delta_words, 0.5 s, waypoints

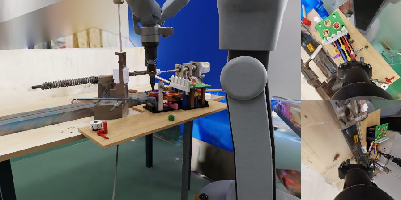R -21 120 1330, -21 83 -51, 26 -46 -85, 38. L 10 190 948, 5 99 9, -2 9 -100, 0. Camera 307, 0 25 97, 100 0 0

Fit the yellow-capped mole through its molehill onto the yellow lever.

R left 41 down 109 away 45 tipaway 4 cw 34 tipright 6 open 1 L right 0
